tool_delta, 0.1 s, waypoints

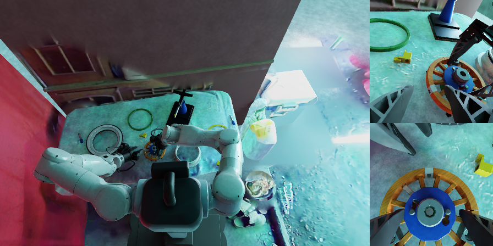R -176 1275 551, -49 87 4, 6 -1 100, 77. L -278 1241 534, 51 59 62, 85 -25 -46, 44. Camera 1320, 0 86 50, 100 0 0

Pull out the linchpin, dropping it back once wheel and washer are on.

R506501469500501500499 L500500500500500500501
